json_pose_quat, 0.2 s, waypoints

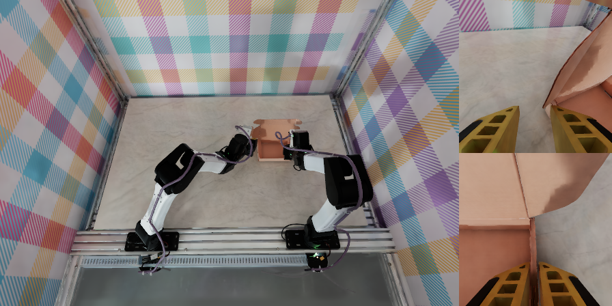R 391 -276 33, 65 -1 -76, -1 -100 0, 6. L 434 -89 62, 78 -46 -42, -44 -89 15, 32. Camera -162 0 963, 50 0 -86, -1 -100 -1
{"right": {"position": [0.391, -0.276, 0.033], "rotation": [0.003, 0.938, -0.003, 0.346], "gripper": 0.006}, "left": {"position": [0.434, -0.089, 0.062], "rotation": [0.185, 0.829, -0.151, 0.506], "gripper": 0.032}}

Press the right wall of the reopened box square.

{"right": {"gripper": 0.003}, "left": {"position": [0.439, -0.085, 0.079], "rotation": [0.191, 0.823, -0.150, 0.514], "gripper": 0.033}}
